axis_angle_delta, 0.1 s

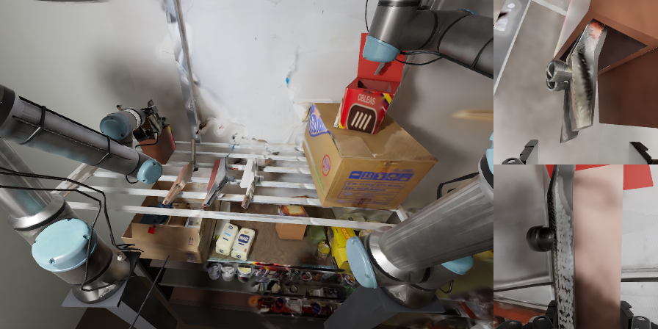R 506 -454 709, 82 -57 0, 57 82 7, 59. L 564 473 282, 93 21 -30, -28 94 -22, 87. Camera -253 2 679, 76 2 -65, 2 -100 -1

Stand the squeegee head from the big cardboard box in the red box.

right position: 0.3 0.0 -1.2; rotation: 0.70 0.72 0.02 0.9; gripper: 1.9
left position: 0.0 0.0 0.0; gripper: 8.7
